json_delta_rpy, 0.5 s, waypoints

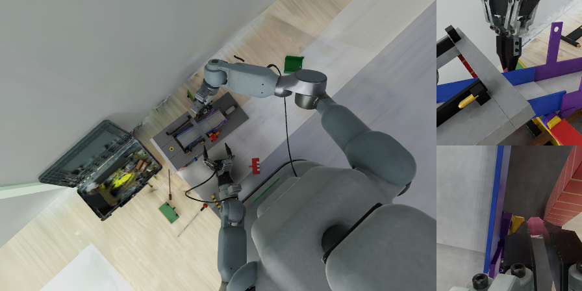R 517 -4 146, -10 51 -86, 98 19 -1, 10. L 352 32 264, 85 -44 -28, -52 -76 -39, 100. Camera 294 68 1283, 4 -4 -100, -68 -74 0

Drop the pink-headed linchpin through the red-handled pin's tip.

{"right": {"position": {"x": -0.2, "y": 0.2, "z": -5.2}, "rotation": {"roll": -0.4, "pitch": -0.2, "yaw": -0.1}, "grip": 0.23}, "left": {"position": {"x": 0.0, "y": 0.0, "z": -0.1}, "rotation": {"roll": -0.1, "pitch": 0.0, "yaw": 0.0}}}
